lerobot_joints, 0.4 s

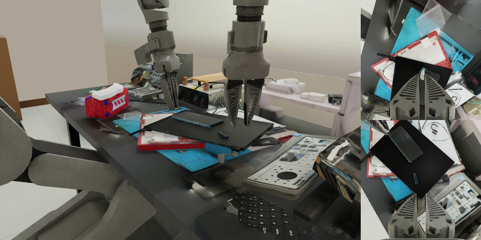R joints 5 -59 -99 -98 29 -63 57, 540 -295 111, 6 7 -100, 89 -46 2, 26. L joints -23 11 130 -78 66 -48 4, 531 -2 76, 10 -18 -98, 83 56 -2, 15. Camera 36 -763 356, 53 77 -34, 82 -57 0
{"right_j1.pos": 5.4, "right_j2.pos": -58.5, "right_j3.pos": -98.8, "right_j4.pos": -97.8, "right_j5.pos": 29.3, "right_j6.pos": -63.4, "right_j7.pos": 57.0, "right_grip.pos": 21, "left_j1.pos": -22.5, "left_j2.pos": 11.1, "left_j3.pos": 129.9, "left_j4.pos": -78.4, "left_j5.pos": 65.6, "left_j6.pos": -48.0, "left_j7.pos": 3.5, "left_grip.pos": 12}

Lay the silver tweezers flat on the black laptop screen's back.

{"right_j1.pos": 5.4, "right_j2.pos": -58.5, "right_j3.pos": -98.8, "right_j4.pos": -97.8, "right_j5.pos": 29.3, "right_j6.pos": -63.4, "right_j7.pos": 57.0, "right_grip.pos": 22, "left_j1.pos": -20.3, "left_j2.pos": 8.4, "left_j3.pos": 129.5, "left_j4.pos": -83.7, "left_j5.pos": 71.9, "left_j6.pos": -42.4, "left_j7.pos": 4.5, "left_grip.pos": 7}
